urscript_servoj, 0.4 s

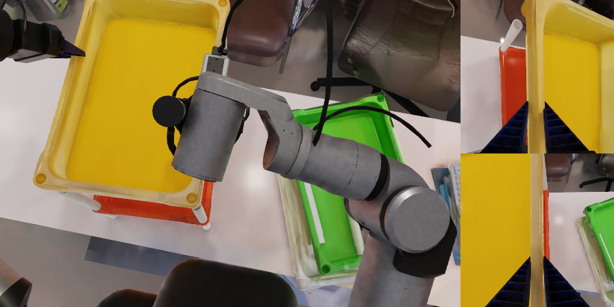R joints -119 -34 61 -86 -88 91 -8, 414 72 440, 45 16 -88, 6 -99 -15, 19. L joints -92 85 -63 -56 121 84 81, 505 360 444, 43 -41 -81, 5 -88 47, 23. Camera 142 -21 1123, 29 5 -95, 18 -98 0
servoj([-2.0735, -0.5963, 1.0701, -1.5058, -1.5379, 1.5967, -0.1464]) # right
rq_move(209) # right
servoj([-1.6116, 1.4902, -1.1008, -0.9812, 2.1171, 1.4584, 1.4151]) # left
rq_move(199) # left

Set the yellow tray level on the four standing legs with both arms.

servoj([-2.0719, -0.5961, 1.0733, -1.5110, -1.5279, 1.5863, -0.1417]) # right
rq_move(255) # right
servoj([-1.5995, 1.4940, -1.1033, -0.9881, 2.1224, 1.4498, 1.4162]) # left
rq_move(255) # left
